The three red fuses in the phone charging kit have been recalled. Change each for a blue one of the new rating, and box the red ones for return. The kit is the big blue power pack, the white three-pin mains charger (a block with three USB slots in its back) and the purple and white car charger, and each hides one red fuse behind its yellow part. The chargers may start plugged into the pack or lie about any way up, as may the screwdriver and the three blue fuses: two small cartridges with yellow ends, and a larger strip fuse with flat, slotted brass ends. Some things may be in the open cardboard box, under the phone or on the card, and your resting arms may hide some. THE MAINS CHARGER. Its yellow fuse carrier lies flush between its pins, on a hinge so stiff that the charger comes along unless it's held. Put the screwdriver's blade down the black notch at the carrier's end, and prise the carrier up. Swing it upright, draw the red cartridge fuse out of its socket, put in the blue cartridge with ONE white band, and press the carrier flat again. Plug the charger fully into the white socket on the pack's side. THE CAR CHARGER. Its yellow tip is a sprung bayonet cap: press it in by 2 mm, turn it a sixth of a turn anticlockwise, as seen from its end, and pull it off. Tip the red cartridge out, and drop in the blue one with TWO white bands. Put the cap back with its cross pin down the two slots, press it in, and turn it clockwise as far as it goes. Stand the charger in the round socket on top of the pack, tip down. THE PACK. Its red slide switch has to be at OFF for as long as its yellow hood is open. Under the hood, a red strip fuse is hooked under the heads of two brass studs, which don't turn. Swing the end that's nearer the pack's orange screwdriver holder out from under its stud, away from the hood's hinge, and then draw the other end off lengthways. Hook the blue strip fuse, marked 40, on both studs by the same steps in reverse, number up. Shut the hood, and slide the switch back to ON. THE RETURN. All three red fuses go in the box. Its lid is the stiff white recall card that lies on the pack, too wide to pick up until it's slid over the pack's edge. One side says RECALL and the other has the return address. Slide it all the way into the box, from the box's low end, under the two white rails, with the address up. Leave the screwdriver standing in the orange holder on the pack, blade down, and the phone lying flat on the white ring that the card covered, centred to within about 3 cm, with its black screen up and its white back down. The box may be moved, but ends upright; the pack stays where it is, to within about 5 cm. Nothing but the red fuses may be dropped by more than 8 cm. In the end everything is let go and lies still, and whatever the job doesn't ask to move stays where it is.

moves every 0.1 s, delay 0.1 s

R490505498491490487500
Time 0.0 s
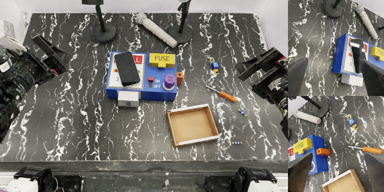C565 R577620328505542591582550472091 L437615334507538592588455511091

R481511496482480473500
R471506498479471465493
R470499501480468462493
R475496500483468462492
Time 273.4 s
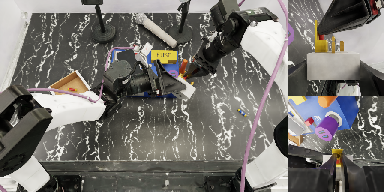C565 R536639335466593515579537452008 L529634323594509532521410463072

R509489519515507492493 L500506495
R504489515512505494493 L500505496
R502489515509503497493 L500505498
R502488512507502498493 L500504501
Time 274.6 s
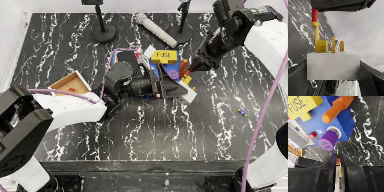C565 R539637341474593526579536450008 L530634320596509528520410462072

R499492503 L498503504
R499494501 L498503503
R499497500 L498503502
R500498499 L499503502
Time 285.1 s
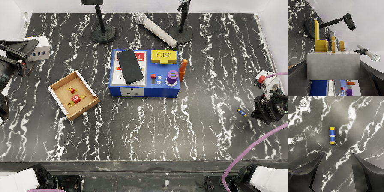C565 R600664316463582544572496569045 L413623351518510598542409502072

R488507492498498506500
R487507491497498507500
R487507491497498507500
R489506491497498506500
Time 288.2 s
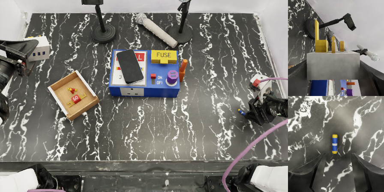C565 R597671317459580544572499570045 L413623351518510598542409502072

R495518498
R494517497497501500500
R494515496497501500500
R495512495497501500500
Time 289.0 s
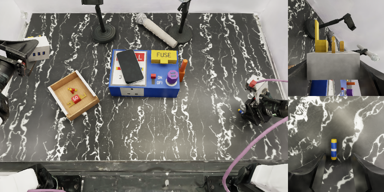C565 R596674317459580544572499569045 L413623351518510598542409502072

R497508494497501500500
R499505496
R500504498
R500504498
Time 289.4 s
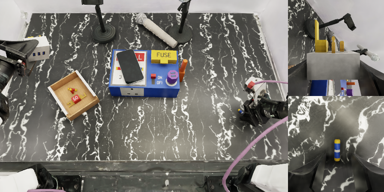C565 R595675317458580543573501568045 L413623351518510598542409502072

R500504498499500499460
R500504498499500499460
R499503496498500499468
R497503494497500500493
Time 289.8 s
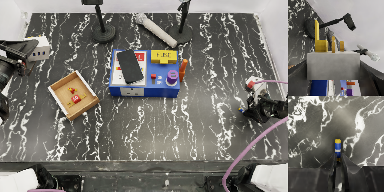C565 R596675317460580544573499568008 L413623351518510598542409502072

R497504494497499500493
R497503494497499500493
R497503494
R497504494
R497504494
R497503494
R498503494
R497504494
R498503494
R498503494
R499488488494500499493
R500473482491501498493
R492463487491493490493 L503506498497502500490
R484454498493484482493 L506512496495504499490
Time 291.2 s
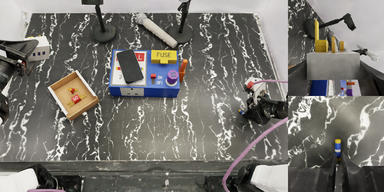C565 R595673314461584538573502568008 L413623351518510598542409502072

R471456507496474475493 L524488489500511505490
R465462505495470471493 L540463481507517510490
R465464500497470468493 L560454472514526516490
R468461500500471466493 L574451466520532520490
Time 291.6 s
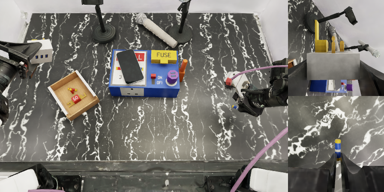C565 R581663317473593524545490589008 L420618347526510596546411496072

R470454500506471466493 L580469463521535521490
R471448501511471466493 L579489462518535520490
R470443498515472467493 L578501461518535519490
R470439496518472468493 L577507460520534518490
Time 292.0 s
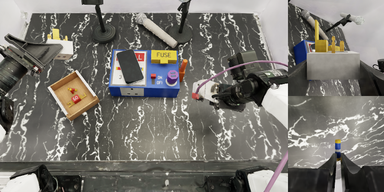C565 R566652316493597525504475597008 L445608336557498582554426461072

R469433493522472471493 L577506459523533516490
R470429491526473473493 L576503459526533515490
R471424487529473476493 L574500458529532512490
R471420484532474479493 L573499459530531510490
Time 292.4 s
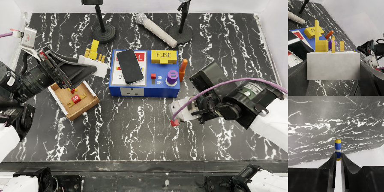C565 R550636312503590544462460583008 L471608323583493555543444429072

R474417479534475483493 L572503461530531508490
R476415477536475487493 L572506462529530506490
R475414472536474494493 L572504463529530503490
R472413469536472500493 L572498463531529500490
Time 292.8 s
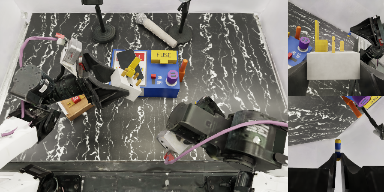C565 R536617301491573568432446550008 L495612310597491521516464408072

R481428480530478503493 L567491468529527497490
R492445492525486503493 L561490471527524495490
R503463505518496502493 L544491481520517495490
R504473507513500502493 L530494488515511495490
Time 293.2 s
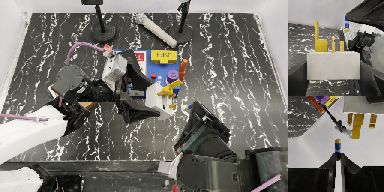C565 R529602294472557577426436520008 L515612299599488489487485402072

R503482506509501501493 L515495495510505496490
R503486505507501501493 L508495499507502497490
R503488504506502501493 L505495501505500498490
R504488504506502501493 L505496501504500499490
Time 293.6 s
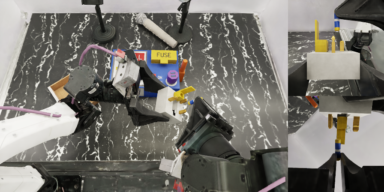C565 R529600295472554579426435517008 L517611297598487484483491402072

R504489503505502501493 L504497501503500499490
R503491502503501501493 L504497501
R502494501 L504498501
R500496501 L503500501
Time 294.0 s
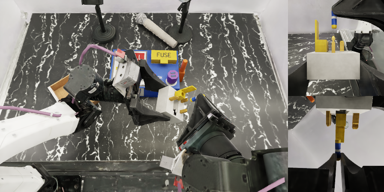C565 R530598296473550582426435516008 L518610297598486483483494402072

R500498500 L502502501
L500502502
L500501502
hold
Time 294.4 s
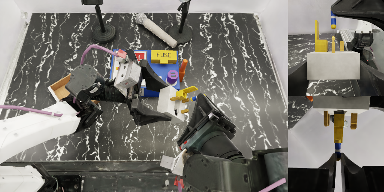C565 R530598296473550582426435515008 L518610297598486483482494402072

hold
hold
hold
hold
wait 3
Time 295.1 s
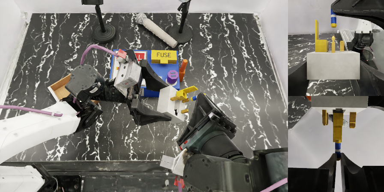C565 R530597296472550582426434515008 L519610298598486484483494402072

hold
R495503505500500501493
R491504511500500502493
R492509515500502502493
R494515517499503500493
R494517511
R494515505498499497493
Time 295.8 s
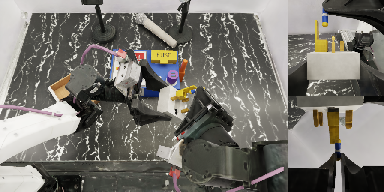C565 R530597300475548584430431518008 L519610298598486484483494402072

R493513501499498497493
R494513500498498497493
R494513500498498497493
R495513500498498497493
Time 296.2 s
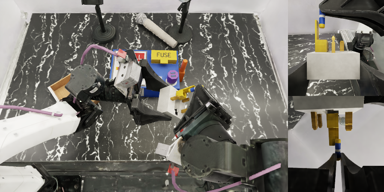C565 R529598301474548584430431518008 L519610298598486484483494402072

R496512500499499497493
R497508501
R499503501
hold
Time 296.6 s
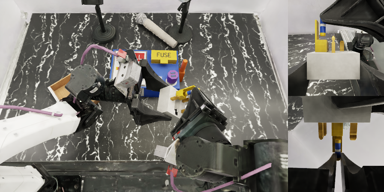C565 R528601301474550583427433517008 L519610298598486484483494402072

hold
hold
R502500501
R502500501
R502500501
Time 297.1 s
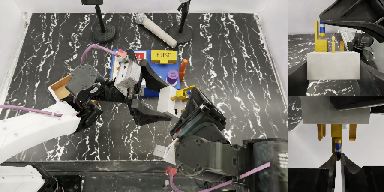C565 R528601301475550583428433518008 L519610298598486484483494402072

hold
R499502500499499499493
R497504501
R495506501499500497493
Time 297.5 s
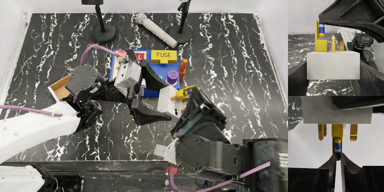C565 R528601301474550583427434518008 L519610298598486484483494402072

R494508501499500496493
R494507501499500496493
R496505500
R498502500
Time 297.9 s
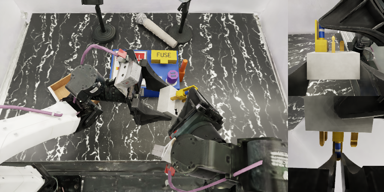C565 R527603301476551582426436518008 L519611298598487484483494402072

R499502500
R499502500
R499502500
R499502500
R499502500
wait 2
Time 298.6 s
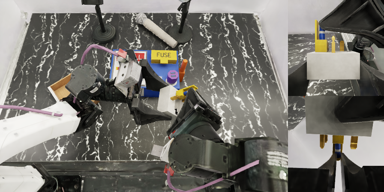C565 R526603301476552582425437518008 L519611298598487484483494402072

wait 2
R497501500501499502493
R493502501501498505493
R493505501501498505493
R494507501500498505493
R497503501500499504493
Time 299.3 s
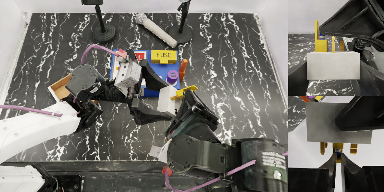C565 R525605301474551582426435517008 L519611298598487484483494402072

R498501501500500503493
R498500501
hold
hold
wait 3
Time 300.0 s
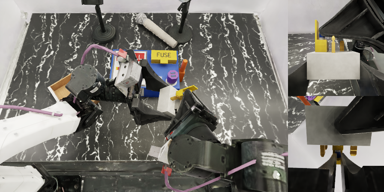C565 R525605302473551582427434517008 L519611298598487484483493402072

hold
hold
hold
R503504498499500498517 L489511501505497509490
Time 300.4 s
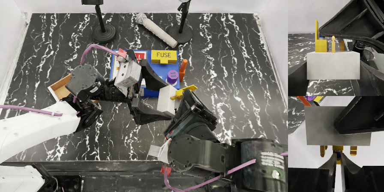C565 R524605302473551582427434517008 L518611298598487484483493402072

R507508497498500496517 L478522503509493519490
R505499488493494499515 L459521498512494530490
R502488479488489502500 L443516493514496536490
R490481481479485510500 L428516491511502541490
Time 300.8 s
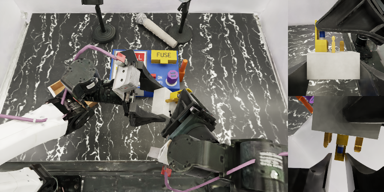C565 R523606300469554578427434517024 L513612297599503487487501401072

R483478488472483515500 L413517491510507545490
R469481495470478521500 L409532492506514546490
R461485499471474524500 L405542491503521546490
R454488496477467528486 L413558486497524541490
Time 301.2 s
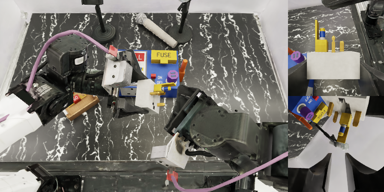C565 R519600301450563559438426527024 L501611303596527493489512401072

R449484494483463533486 L422571481491527536490
R451483493491460537489 L434568473487526529490
R455489490497458539500 L447559467485523521490
R465506486502457537500 L462539464485519513490
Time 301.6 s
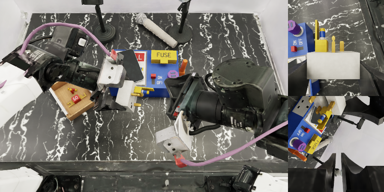C565 R510602306421552533455415527009 L487627307583552482475507403072

R473514483506456537500 L477517464488513505490
R482533488510461533500 L489501470491508501490
R489545494512466530500 L493496476491505499490
R483537492511473523500 L495496479491503499490
